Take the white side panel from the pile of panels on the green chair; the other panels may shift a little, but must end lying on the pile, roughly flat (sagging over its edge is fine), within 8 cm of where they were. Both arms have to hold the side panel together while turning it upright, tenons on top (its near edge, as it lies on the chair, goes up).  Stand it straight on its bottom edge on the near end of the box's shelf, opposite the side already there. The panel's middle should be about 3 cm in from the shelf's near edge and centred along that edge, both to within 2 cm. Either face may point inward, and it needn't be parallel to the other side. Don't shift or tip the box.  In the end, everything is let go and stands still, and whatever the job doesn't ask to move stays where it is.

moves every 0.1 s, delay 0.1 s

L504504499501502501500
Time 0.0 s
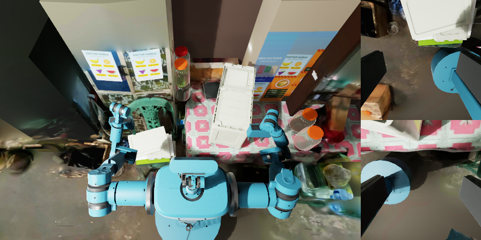C561 R613801380499600498600501499072e645785351 L401816403499600499600501502072e398797354

R501498501 L508508500502503502500
R501498501 L515518498503507504500
L521525496505511505500
L527532494506514506500
L531537493506516507500
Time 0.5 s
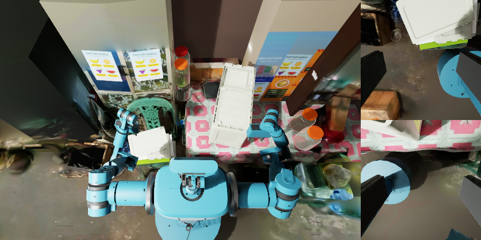C561 R613801380499600498600501499072e645785351 L409825401492600506599508489072e398803348

L533539491506517508500
L532538491506516508500
L532538492506516508500
L532539492507517508500
L532539491507517508500
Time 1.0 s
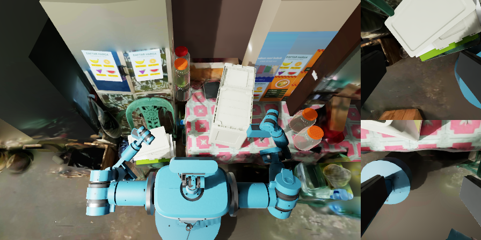C561 R613801380499600498600501499072e645785351 L426845397483596522588525461072e399813334

L532538491506516508500
L532538492506516507500
L532538492506517507500e513514472
L531538492506516508500e518514469
L534539490506515507500
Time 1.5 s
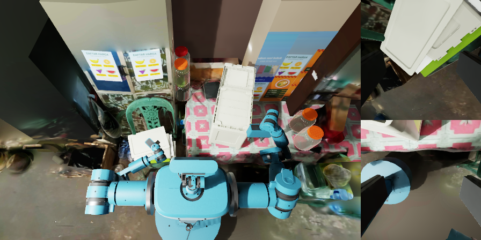C561 R613801380499600498600501499072e645785351 L443865393479589540567543440072e400819322

L533538491507517508500
L532537492507517508500e516508476
L533537493506516508500e521508473
L533538491506515507500
L533538492507516507500
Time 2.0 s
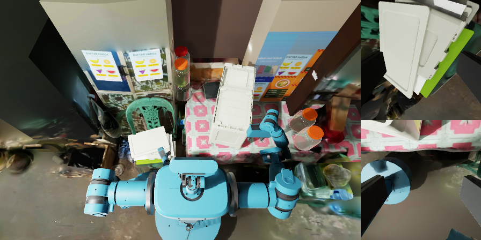C561 R613801380499600498600501499072e645785351 L460886388481580557539559429072e408823310

L532537493506517508500e521503486
L528535497505514506500e524502485
L522537498504510505500
L514531503503507503500
L508525506502504501500
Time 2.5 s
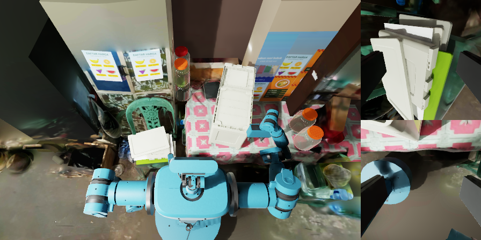C561 R613801380499600498600501499072e645785351 L474906385488572568513569429072e418824306

L503517507e517499494
L501510506e515500488
L501506502
L500501502
hold
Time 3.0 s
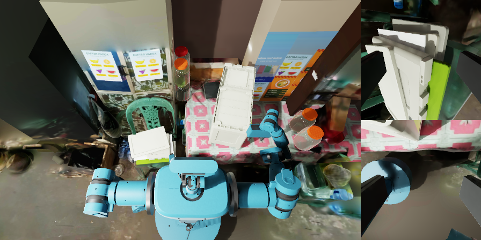C561 R613801380499600498600501499072e645785351 L475913388489571570510571430072e424823305

hold
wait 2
L501500507
L501500513
L501500524
L500500533e516493515
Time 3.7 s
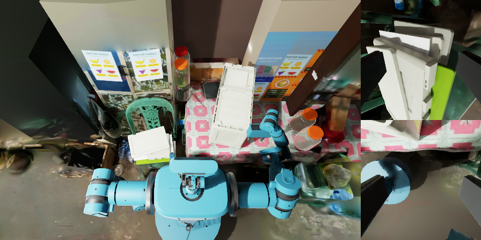C561 R613801380499600498600501499072e645785351 L476913391490571570510571430072e425823307

L498499535e515493515
L495501532
L490500523500501500500
L487499513
L485500499500503500500
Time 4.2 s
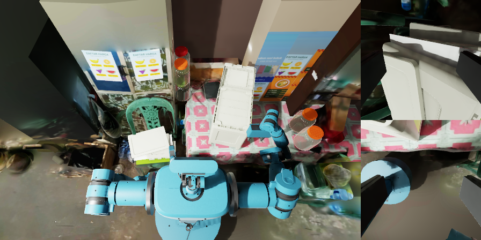C561 R613801380499600498600501499072e645785351 L474913407491571570510571430072e428820315

L484500490500504500500
L483500486500504500500
L483501484500504501500
L482501484500503500500e479506476
L482501485500503500500e479505476
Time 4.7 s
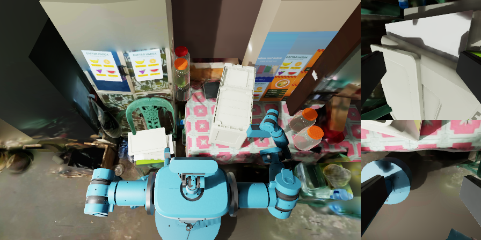C561 R613801380499600498600501499072e645785351 L465913401495571571505571430072e415823308

L480502486500503500500
L481501487500504500500
L480501488500504500500
L479501488500504500500
L480500490500504500500e479500483
